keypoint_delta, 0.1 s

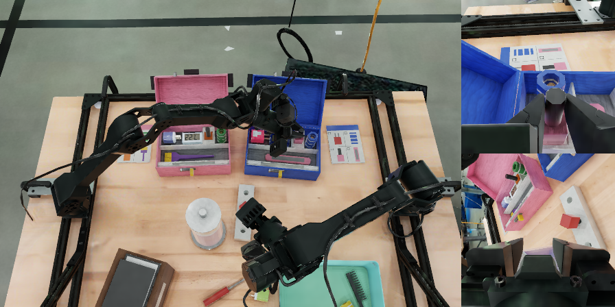R 39 868 243, -44 60 67, 55 77 -33, 36. L 184 938 496, 87 49 -7, -8 -1 -100, 13. Camera 1033, -1 91 42, 100 1 0

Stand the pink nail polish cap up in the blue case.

R500500500497496501502503498 L500513500501500513499500487
